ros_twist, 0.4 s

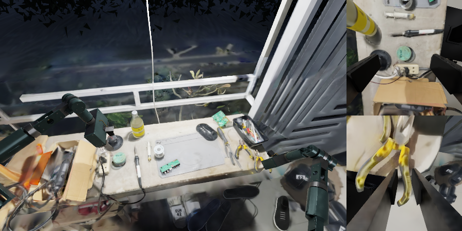R 554 -506 29, 32 10 -94, 32 -95 1, 21. L 587 307 188, 6 -25 -97, -98 -22 0, 80. Base. Camera 107 1 847, 71 0 -71, 0 -100 0

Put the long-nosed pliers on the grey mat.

right_twist: {linear: {x: -0.016, y: -0.004, z: 0.049}, angular: {x: 0.00, y: 0.00, z: 0.00}}
right_gripper: {position: 0.013}
left_twist: {linear: {x: 0.000, y: 0.000, z: 0.000}, angular: {x: 0.00, y: 0.00, z: 0.00}}
left_gripper: {position: 0.079}
cmd_vel: {linear: {x: 0.000, y: 0.000}, angular: {z: 0.000}}
